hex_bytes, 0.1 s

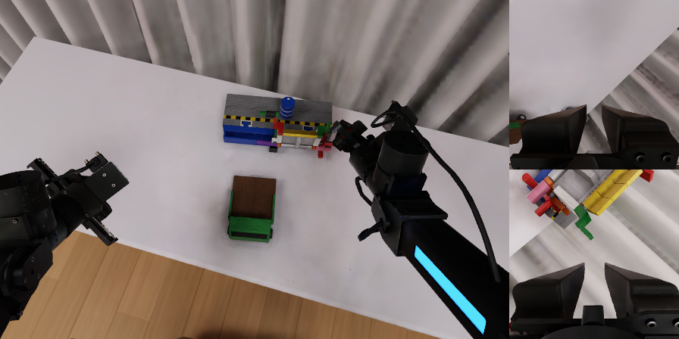R 177 569 327, -18 46 87, -69 -69 22, 22. L -275 563 211, 7 70 71, -57 -56 61, 16. Camera 763, 0 92 39, 100 0 0

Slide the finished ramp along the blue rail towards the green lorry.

8087B280582F89297ABAB800800800800800800CD9
